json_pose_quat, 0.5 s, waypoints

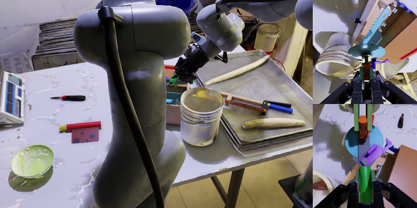R 528 36 190, -1 74 -67, 100 5 4, 25. L 522 118 260, 2 -49 -87, 100 4 0, 14. Camera -482 407 966, 74 -22 -64, -29 -96 -1
{"right": {"position": [0.528, 0.036, 0.190], "rotation": [0.281, -0.625, -0.667, -0.292], "gripper": 0.025}, "left": {"position": [0.522, 0.118, 0.260], "rotation": [0.183, 0.671, 0.698, -0.172], "gripper": 0.014}}

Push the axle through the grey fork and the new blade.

{"right": {"position": [0.528, 0.036, 0.191], "rotation": [0.280, -0.625, -0.668, -0.291], "gripper": 0.000}, "left": {"position": [0.523, 0.123, 0.257], "rotation": [0.183, 0.673, 0.697, -0.166], "gripper": 0.000}}
